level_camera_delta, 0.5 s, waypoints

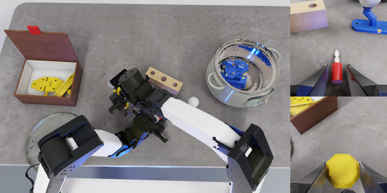R -79 740 353, -48 73 48, 71 1 71, 44. L 68 871 307, 60 51 62, 71 3 -70, 26. Camera 882, 1 91 41, 100 -1 0

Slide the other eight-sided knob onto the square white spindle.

R500492508505503502456 L500500500500501499499
